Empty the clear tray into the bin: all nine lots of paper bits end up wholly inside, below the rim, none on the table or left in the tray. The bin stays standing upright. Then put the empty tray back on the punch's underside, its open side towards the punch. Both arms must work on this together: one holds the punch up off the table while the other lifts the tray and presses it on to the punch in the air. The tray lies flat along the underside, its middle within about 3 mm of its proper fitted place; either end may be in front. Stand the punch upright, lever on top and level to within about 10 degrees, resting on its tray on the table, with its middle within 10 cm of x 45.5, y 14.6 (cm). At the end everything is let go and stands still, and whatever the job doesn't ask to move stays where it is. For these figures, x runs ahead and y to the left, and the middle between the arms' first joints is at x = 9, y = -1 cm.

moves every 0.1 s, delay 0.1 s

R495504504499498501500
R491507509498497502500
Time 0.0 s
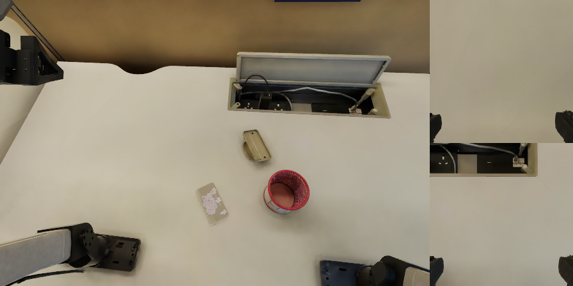C565 R595569300506589545599499489081 L417564318506588547600498492081

R482515517496494505500
R474522522494492507500
R474522522494492508500
R471523520494492509500
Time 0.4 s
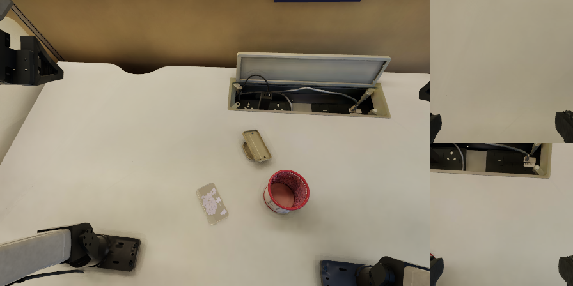C565 R590573305500591541600501497081 L417564318506588547600498492081

R468524519494492509500
R464526519493491509500
R471521514494494508500
R472521512493494508500
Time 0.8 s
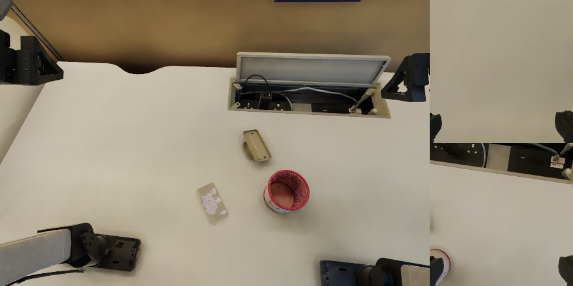C565 R580580311491593535600507506081 L417564318506588547600498492081

R469522510493494508500
R462526511491492509500
R469522508493494507500
R469523506492494507500
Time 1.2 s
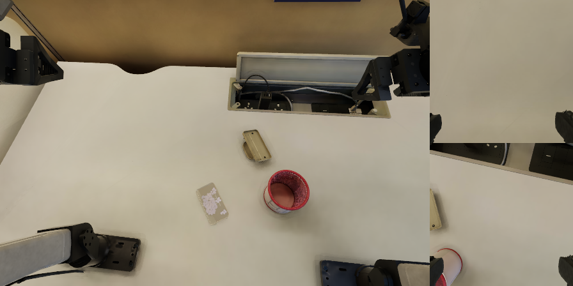C565 R572586315483594528598513514081 L417564318506588547600498492081

R467523504492494507500
R461527504490493508500
R469524502491495507500
R469524499491495506500
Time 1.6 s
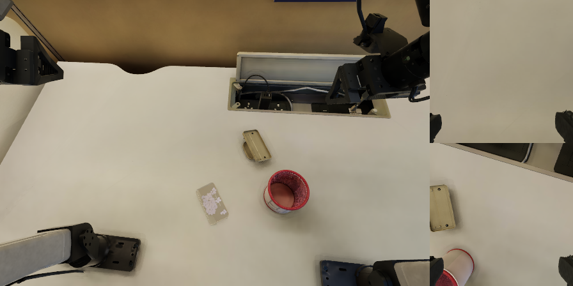C565 R562593318477595521596519520081 L417564318506588547600498492081

R467524497490495506500
R460528496489493507500
R468524496490494506500
R469525493490495505500
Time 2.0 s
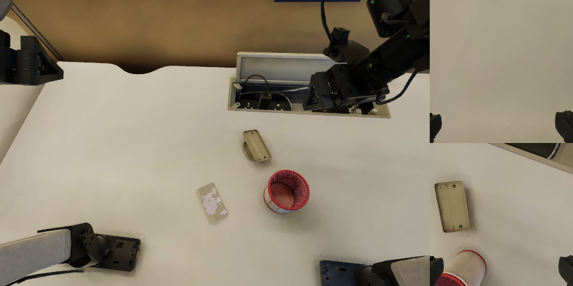C565 R552599319472595512594524526081 L417564318506588547600498492081

R467524491489495505500
R462528489488494505500
R469525489489495505500
R474522489490496504500
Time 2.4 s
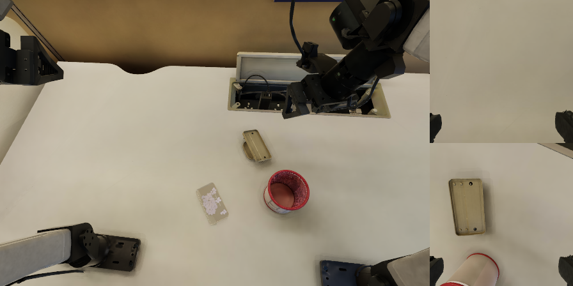C565 R542606318469595504591529531081 L417564318506588547600498492081

R478518489490497504500
R478518488490497503500
R479517488490497503500
R482514489492498503500
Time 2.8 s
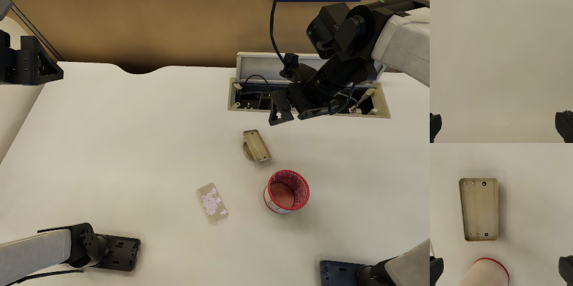C565 R536611317467594497589532533081 L417564318506588547600498492081

R486510490493499503500
R489509490493499502500
R489510489492499502500
R489511489492499501500
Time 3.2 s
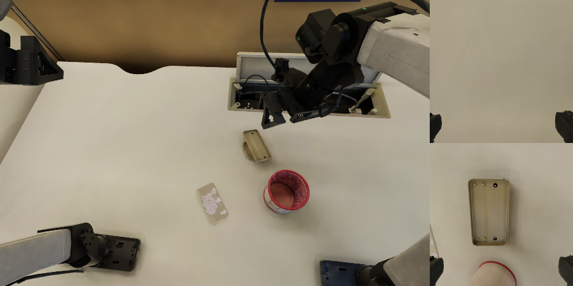C565 R532613316466594495588534534081 L417564318506588547600498492081

R489510489492499501500
R490509490493499502500
R492507491494499502500
R495505492495500502500
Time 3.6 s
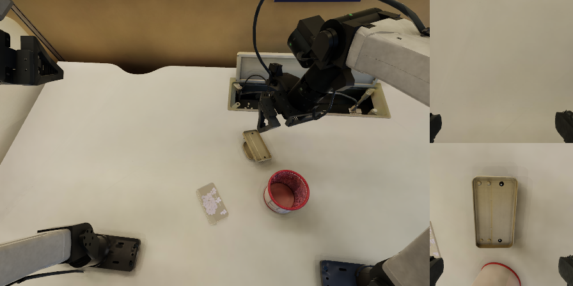C565 R530615315466594492587535534081 L417564318506588547600498492081

R496504491494500501500
R496504491494500501500
R497504491494500501500
R497504491494500501500
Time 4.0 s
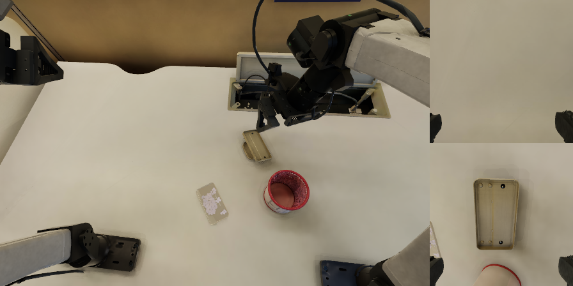C565 R530616315465593492587535535081 L417564318506588547600498492081

R498504491494500501500
R499502492496500500500
R499501494
R500500496
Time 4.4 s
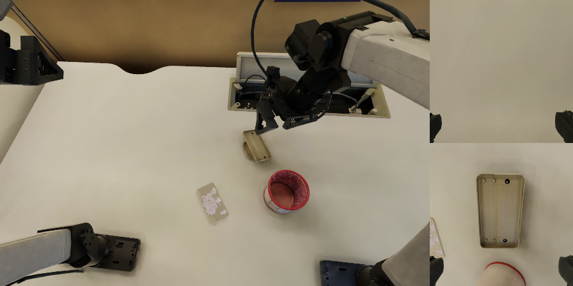C565 R529616314465593488587537533081 L417564318506588547600498492081

R501500498
hold
hold
hold
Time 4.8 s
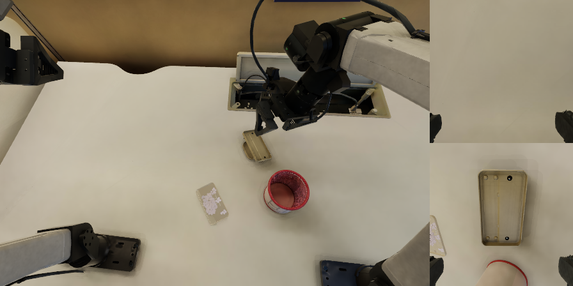C565 R529617313465593487587538533081 L417564318506588547600498492081

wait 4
R499505498500500500495
R497511496500500500495
R494523492501500500492
R490527492502499501494
R489521496504499501500
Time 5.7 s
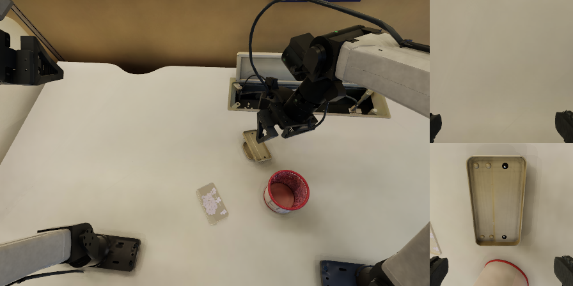C565 R529623309466593483587538531073 L417564318506588547600498492081

R488514503507499502500
R489511506507500503500
R490511505506500502500
R491506506506500502500
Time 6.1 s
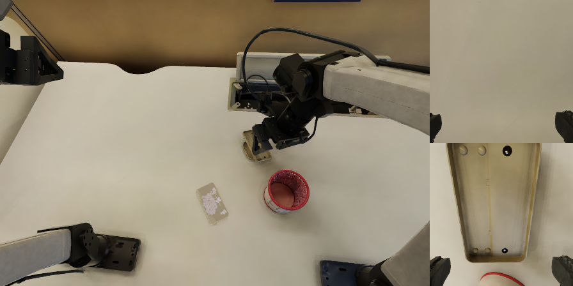C565 R527630305467593482587537532072 L417564318506588547600498492081

R491505507506500502500
R492505507505500502500
R493505505504500501500
R493505505504500501500
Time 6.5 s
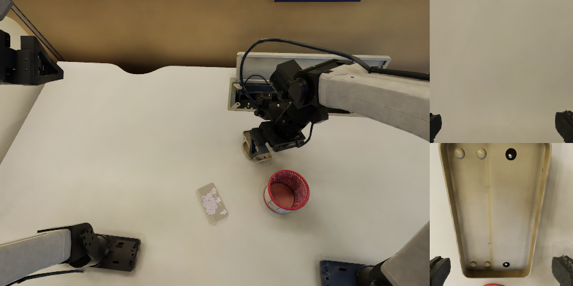C565 R525633305466593484587537532072 L417564318506588547600498492081

R493505504503500501500
R494506504
R494507504
R495507504
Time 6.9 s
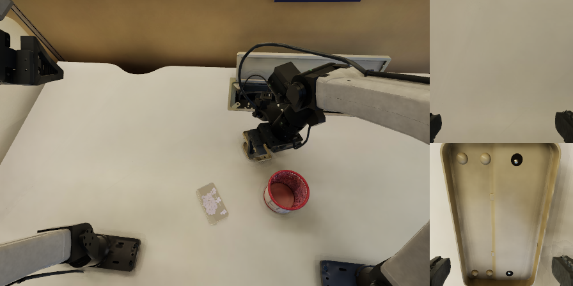C565 R524634305466593485587538533072 L417564318506588547600498492081

R496506503
R496504504
R497504503
R497504503
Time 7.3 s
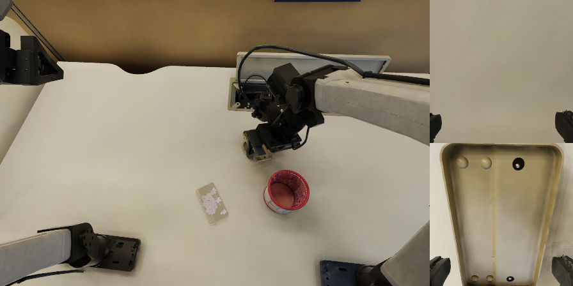C565 R524635306465593486587538533071 L417564318506588547600498492081

R497504503
R498503502
R499502502
hold
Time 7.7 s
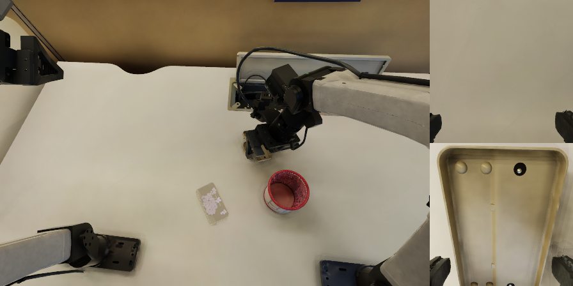C565 R523636306465593486587538533071 L417564318506588547600498492081

hold
hold
hold
R500500500500500500460
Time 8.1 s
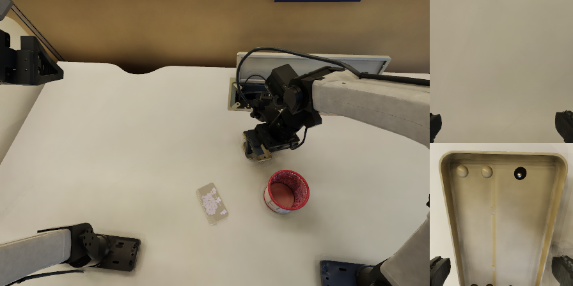C565 R523636306465593486586538533071 L417564318506588547600498492081

R500500500500500500460
R500500500500500500460
R501500500500500500460
R501500500500500500460
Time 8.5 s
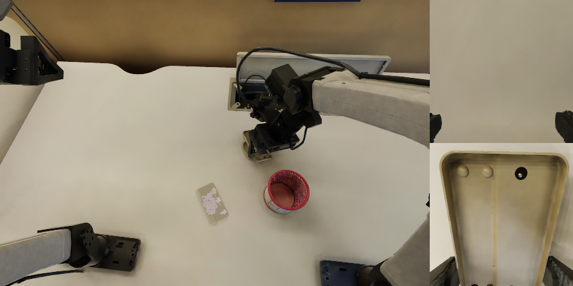C565 R523636306465593486586538533052 L417564318506588547600498492081

R501500500500500500460
R500495500 L504501504501500498500
R500491500 L508502509503500496500
R499481500500500501490 L518504519507501491500
R497471500501500503490 L528504528510501486500
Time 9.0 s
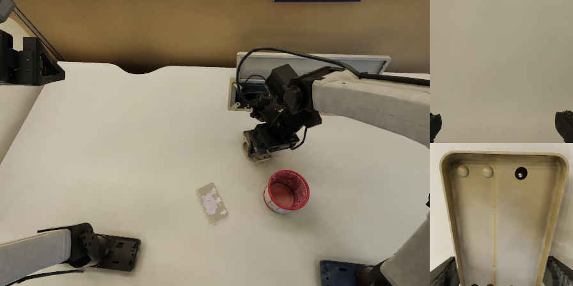C565 R523636306465593486586538533052 L417566318506588547600497492081

R491464499502500508490 L536501533513502481500
R485458500504501513490 L540496535516502479500
R483458500505501514490 L534492530515501481500
R478455499506500519490 L537489528515503480500
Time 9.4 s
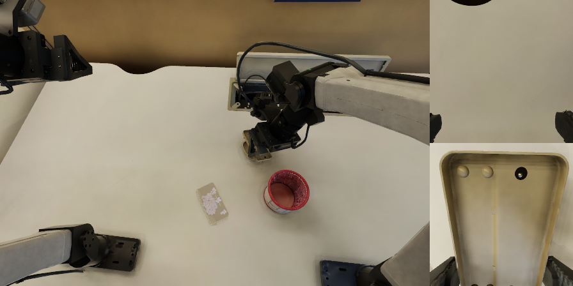C565 R522632305462591485585541532052 L426571326520584551598483489081

R474456496505500523490 L540486527516503478500
R476463496505500521490 L535486521514503481500
R475460495505499524490 L538486519513505479500
R472456495507498526490 L542484518514506477500
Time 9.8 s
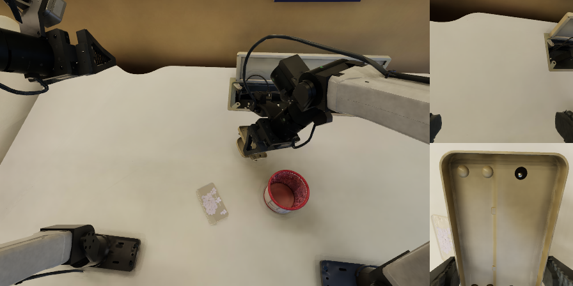C565 R517625303450585487579552532052 L436574332534575557594468485081

R476459498507498523490 L535485514512506481500
R475453496508497526490 L539484510511507480500
R474449494508496528490 L542481509512509478500
R474444488508494531490 L549484503511511475500
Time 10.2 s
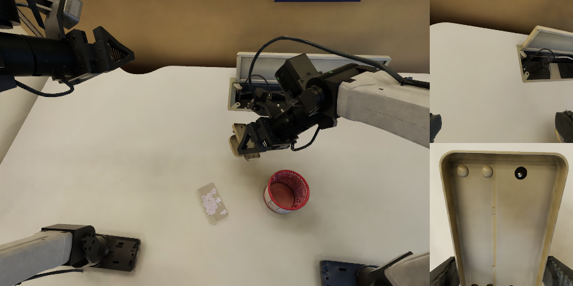C565 R512619301436576488569564534052 L446575335549564559586454479081

R474439487509493533490 L552484498510514473500
R476436484510492535490 L551480492510515473500
R478435482510491535490 L550477488510516473500
R482435478510489535490 L547476481509517473500
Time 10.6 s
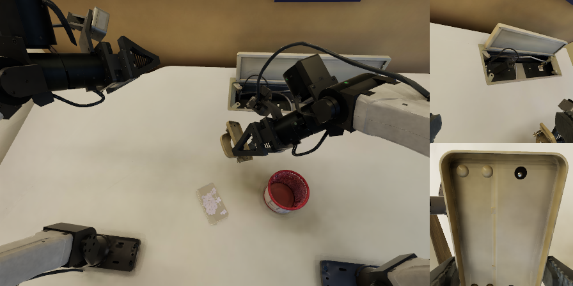C565 R507609296420559488551577538052 L460579334568550554571437469081

R485434477510487535490 L545476476508519474500
R489445482509489528490 L531474482508514480500
R492448482509489525490 L528474478507515482500
R495450481509490524490 L528476472507517482500
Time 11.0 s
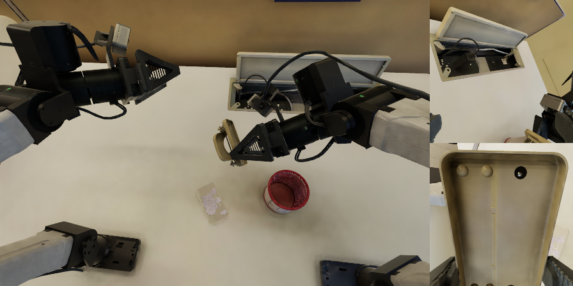C565 R504598290410540483530585543052 L472580328583534544552424461081

R497456482509491521490 L523481473506515485500
R498459484509492519490 L523484468504517485500
R498462487509492517490 L521483465504517485500
R498467489508493515490 L518484467505516487500
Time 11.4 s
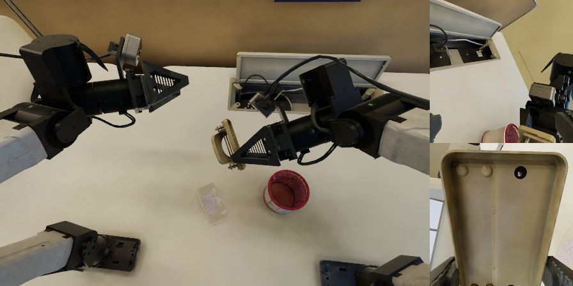C565 R503592287406529480517587546052 L479580320592523532536418456081

R499471491508494512490 L517485462504518487500
R499474493507495510490 L514485461505518487500
R499475494507496509490 L513487460504517488500
R499475494507496509490 L510487463504516490500
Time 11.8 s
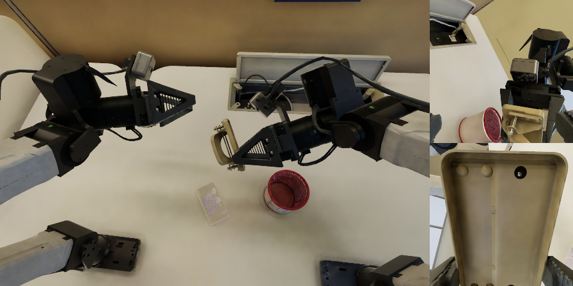C565 R503590286406525478513588546052 L484582310597514518521414454081

R499475494507496509490 L507485468505514491500
R500479494507496508490 L504485473505512492500
R500486496504497505490 L503487476505511493500
R500495499502498502490 L503488479505509494500
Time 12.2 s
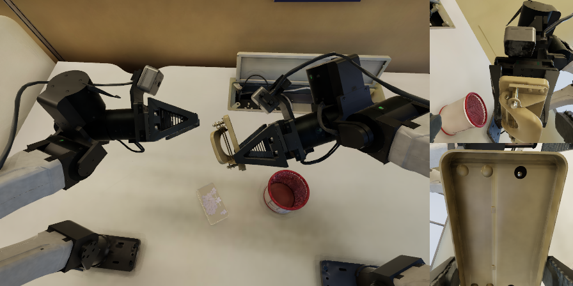C565 R503585284405520477506586551052 L486582302600507506509412453081

L502489483505508495500
L502490485504507496500
R499500502 L501491486504506496500
R499500502 L501493485503506497500
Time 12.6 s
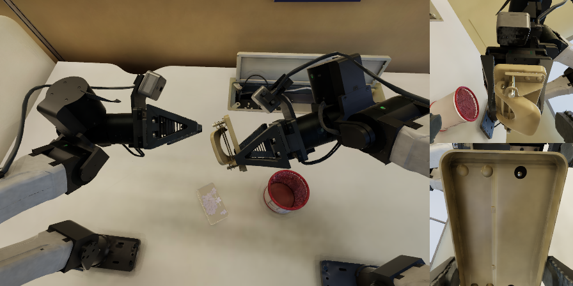C565 R503584284405519476503585553052 L487581298600504500504412452081

R499501502 L501494484503506497500
R500502501 L501492487504505497500
R500503501 L500491490504504497500
R500503501 L500491493504503497500
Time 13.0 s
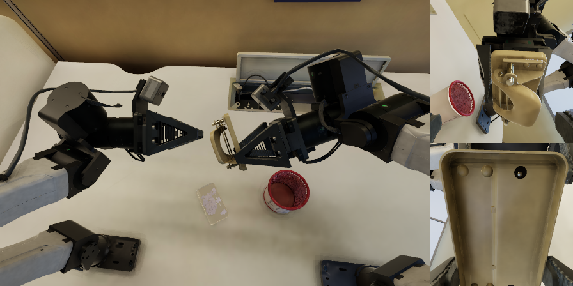C565 R503583284405519475503585553052 L487582295600503497502412452081

R499503502 L500492494504503498500
R499502502 L500493495504503498500
R500501501 L500493495503503498500
R500501501 L500493496503502498500
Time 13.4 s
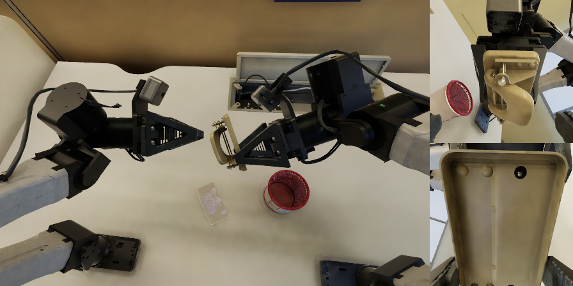C565 R503584284405519475504585552052 L487581295600503496500413452081

L500495497502501499500
L500497498
hold
hold
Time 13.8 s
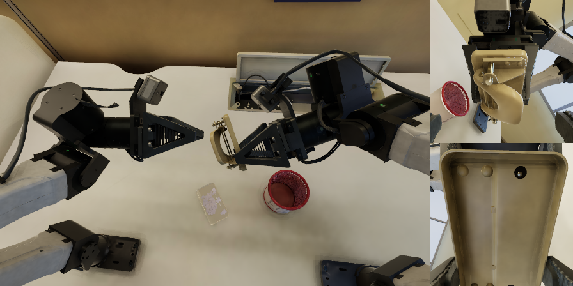C565 R503584284405519475504585552052 L487580294600501494498414449081

hold
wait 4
L504501501500500500494
L508501501500499500494
L516501501500499500492
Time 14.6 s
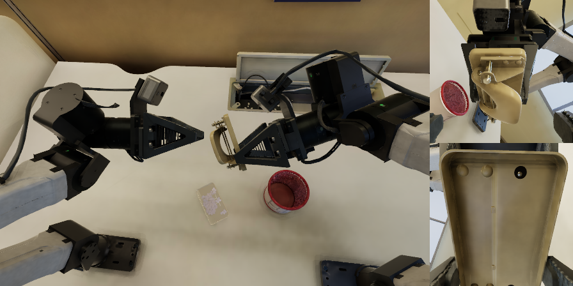C565 R503584284405520476504585552052 L488580293600501493498414450077

L521501503500497500494
L518499506500497500500
L516495509502496499500
L514493511503496499500
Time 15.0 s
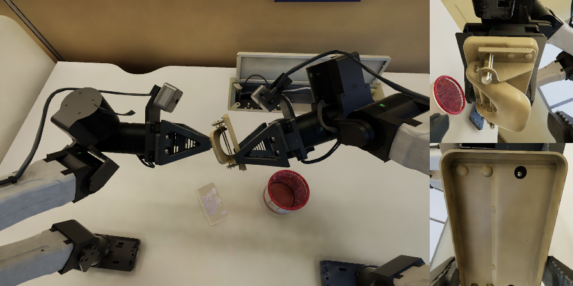C565 R503584284405519476504585552052 L493582291600503491498412452070

L514494509502496499500
L513495507502497499494
L512495507503497499494
L511495508503497498500
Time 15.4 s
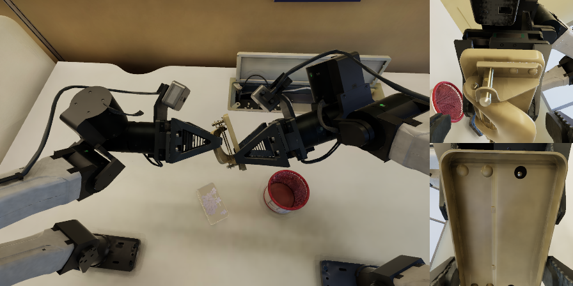C565 R503584284405519476504585552052 L497582291600503492499412452066

L510494508503497498500
L509494508503497498500
L509492507503497498500
L507492507503498498500
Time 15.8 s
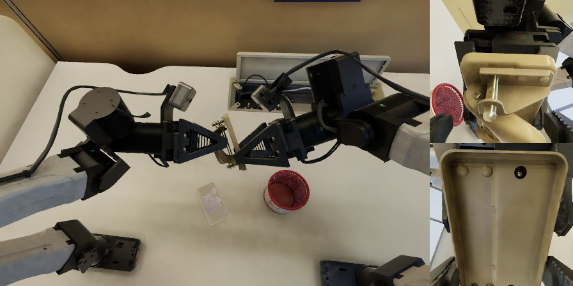C565 R503584284405519476504585552052 L499582291600504493500412452065

L505493507503498498500
L503494507503498498500
L502494506503498498500
L502493506503498498500
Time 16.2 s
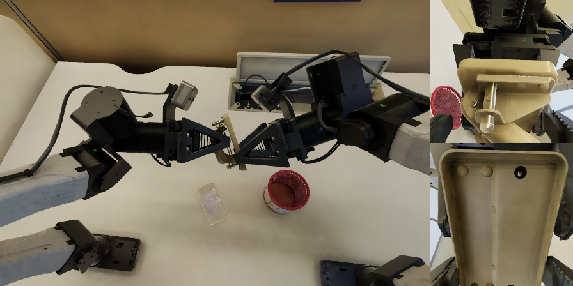C565 R503584284405519476504585552052 L500582292600504494500412452065

L502493506503499498500
L502494505503499498500
L501496504
L500498502
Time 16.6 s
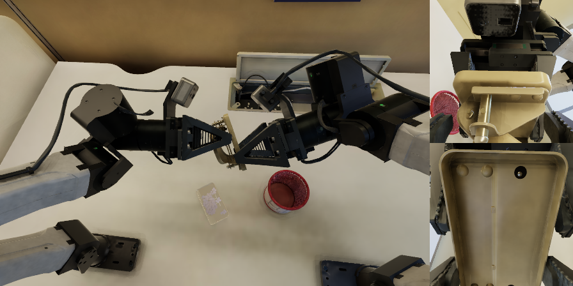C565 R503584284405519476504585552052 L501581293600503494499413450065

hold
hold
hold
hold
L500500500500500500460
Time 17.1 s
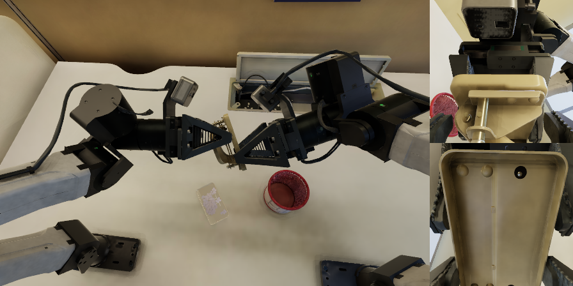C565 R503584284405519476504585552052 L501580293600502495499414450065

L500500500500500500460
L500501500499500500460
L500501500499500500460
L500501500499500500460
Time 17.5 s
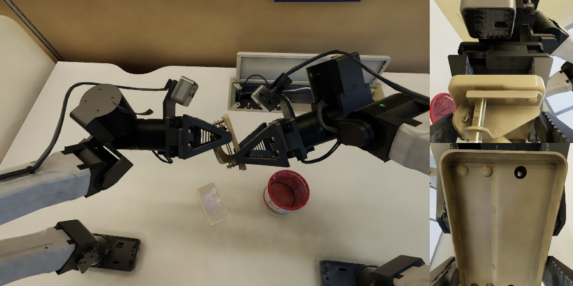C565 R503584284405520476504585552052 L501580293600502494499414449051

R500499500500500501521
R500499500500500501521
R500499500500500501519
R500501498
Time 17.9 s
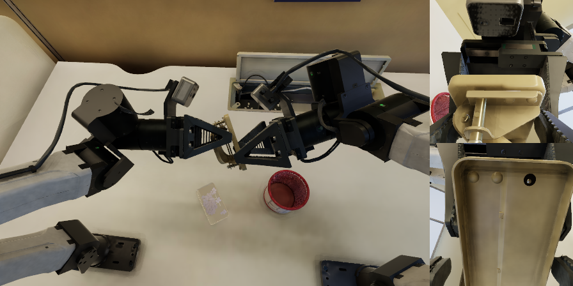C565 R503584285405519476503584554071 L501581293600502495499413450051

R501502498 L499497498
R501503497 L499497498
R506501499 L499498498
R510499501 L499498499
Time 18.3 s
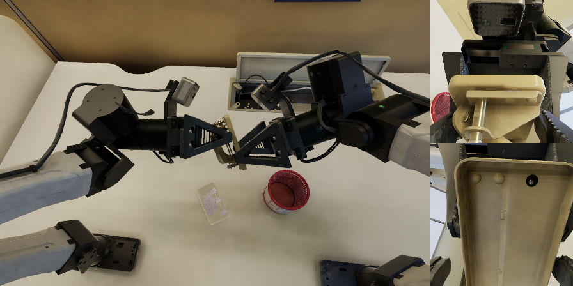C565 R503584285405519476503585553071 L501581293600502495499413451051

R519496503 L500499501500499501490
R526493507 L500500504499499501490
R526494507 L502504512495496504490
R524500501 L503507520491494506490
